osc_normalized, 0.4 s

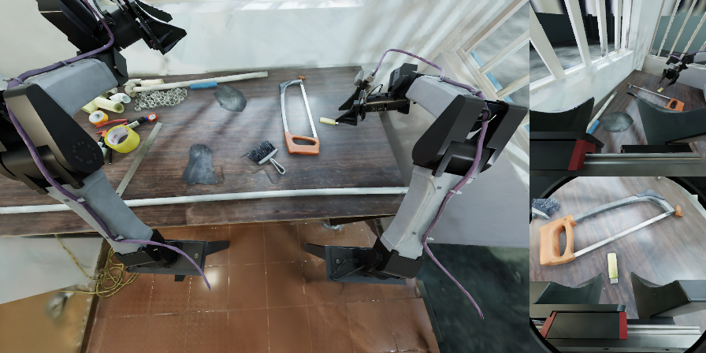R 527 -273 52, 28 84 -46, 95 -31 2, 57. L 588 268 308, 62 -78 11, -78 -62 3, 87. Camera 65 1 571, 34 2 -94, 4 -100 -1

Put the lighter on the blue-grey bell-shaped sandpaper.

[0.007, 0.037, -0.080, 0.001, 0.018, -0.005, -0.32, 0.000, 0.000, 0.000, 0.000, 0.000, 0.000, -1.00]
